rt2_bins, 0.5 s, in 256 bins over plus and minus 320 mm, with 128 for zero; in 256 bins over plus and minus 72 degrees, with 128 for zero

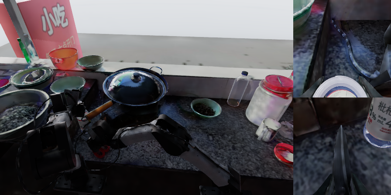R 197 341 45, 31 79 -53, 93 -36 0, 20. L 315 405 177, 90 1 -44, 2 -100 0, 37. Camera -328 -14 751, 79 8 -60, 11 -99 0

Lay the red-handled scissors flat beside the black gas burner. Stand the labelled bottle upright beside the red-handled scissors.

0 128 128 128 128 128 128 255 128 128 128 128 128 128 188
